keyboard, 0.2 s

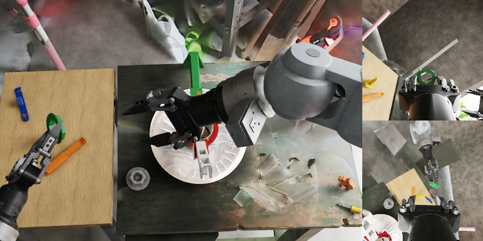R -77 679 315, -82 57 5, -47 -72 51, 60. L -236 730 333, 34 8 94, 56 -82 -13, 58. Camera 959, 0 90 44, 100 0 0

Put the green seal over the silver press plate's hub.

R> a14 f2 w7 k5 j6 L> d13 r10 s4 i3 e2 l7 x41
